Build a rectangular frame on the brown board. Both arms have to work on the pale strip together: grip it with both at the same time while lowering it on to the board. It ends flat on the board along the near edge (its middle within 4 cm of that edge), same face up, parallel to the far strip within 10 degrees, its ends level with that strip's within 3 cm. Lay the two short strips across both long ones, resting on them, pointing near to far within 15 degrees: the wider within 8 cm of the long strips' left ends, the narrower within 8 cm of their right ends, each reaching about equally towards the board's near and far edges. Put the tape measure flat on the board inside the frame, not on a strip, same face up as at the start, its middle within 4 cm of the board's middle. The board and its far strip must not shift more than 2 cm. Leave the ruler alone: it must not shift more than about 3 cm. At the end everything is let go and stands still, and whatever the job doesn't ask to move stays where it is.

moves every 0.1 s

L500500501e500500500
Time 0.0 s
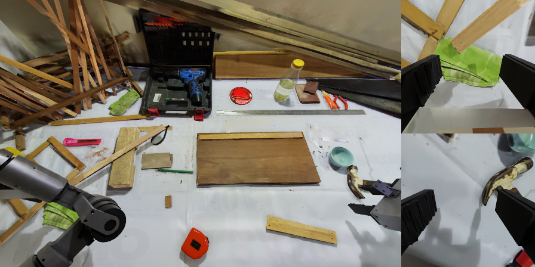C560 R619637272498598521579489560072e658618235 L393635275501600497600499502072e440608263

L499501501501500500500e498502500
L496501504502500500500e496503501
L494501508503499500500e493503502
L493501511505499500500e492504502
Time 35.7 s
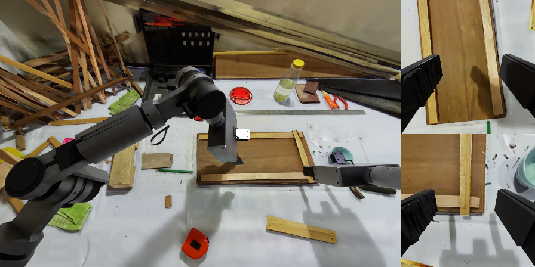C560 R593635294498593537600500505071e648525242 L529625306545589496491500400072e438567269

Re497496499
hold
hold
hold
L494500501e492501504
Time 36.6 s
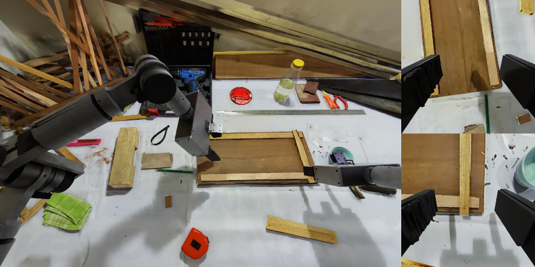C560 R593635294498593537600500505071e647524242 L508621309547588491488496401072e416569275

L410488508e416510505
L409488505502499500500e418509496
L419489501504498501500e429507489
L435491499504498502500e445504487
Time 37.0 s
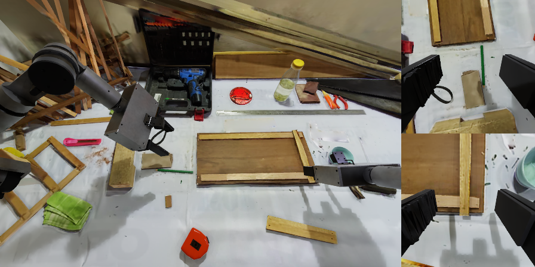C560 R593635294498593537600500505071e647524242 L472616310546589494489499401072e386572275

L459495498503499502500e466502490
L484498499e486501495
L497500499
hold
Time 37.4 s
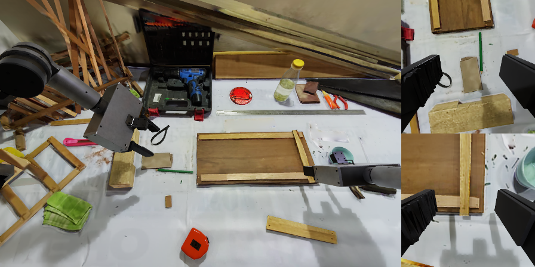C560 R593635294498593537600500505071e647524242 L465615310545589495490500401072e379572273

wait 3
R498500499500499500500e499500501
R495500497499495498500e495499503
R491500495497491495500e490498506
R486500492496488493500e485498510
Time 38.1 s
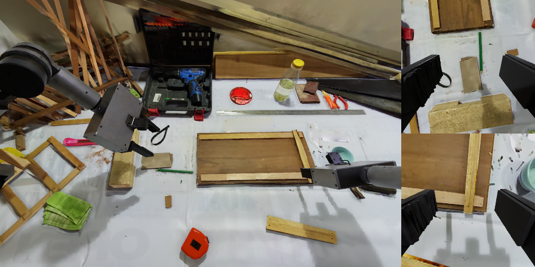C560 R590635293499594535599496515071e644524243 L465616309545589495490500401072e379572273

R482501489496484492500e481498511
R479502485494480491500e477497512
R476502481492478490500e474498513
R474502478492476490500e472499514
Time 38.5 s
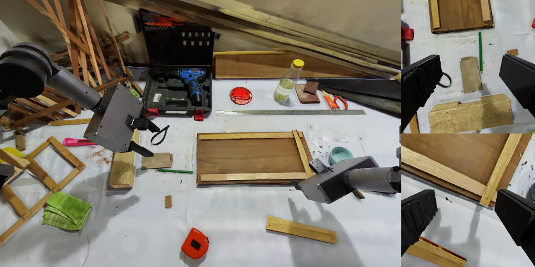C560 R580635286503597525588485546071e634523249 L465616309545589495490500401072e379572273

R472502474491474491500e470500514
R472502471489473491500e469501513
R474503469489473492500e469503512
R474503467489474493500e469504511
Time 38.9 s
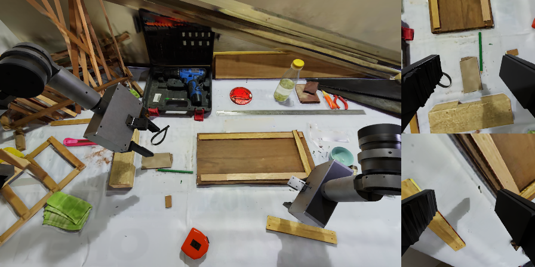C560 R569636273508599512559486579071e622523254 L465616309545589495490500401072e379572273

R477502467489475493500e470505510
R479502468489477494500e473505509
R483501472490481496500e478504506
R487500476492484497500e482504504
